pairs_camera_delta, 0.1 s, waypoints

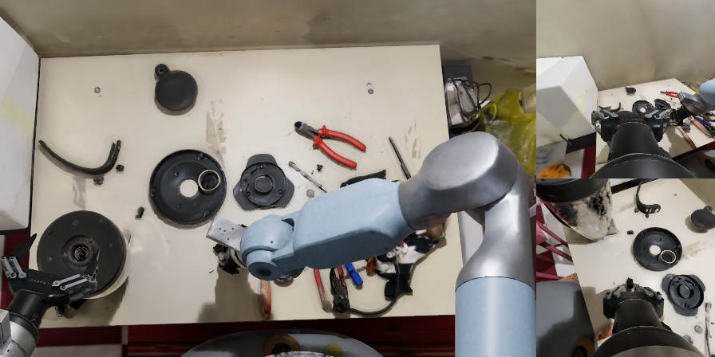R -90 144 1339, -32 12 94, 40 -89 24, 20. L -319 100 1063, 18 -62 76, 97 23 -5, 104. Camera 1343, 0 -27 -96

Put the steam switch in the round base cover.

R: position x=-1 y=-3 z=-9 rotation rx=+0.0 ry=-0.2 rz=-0.8 grip=-15
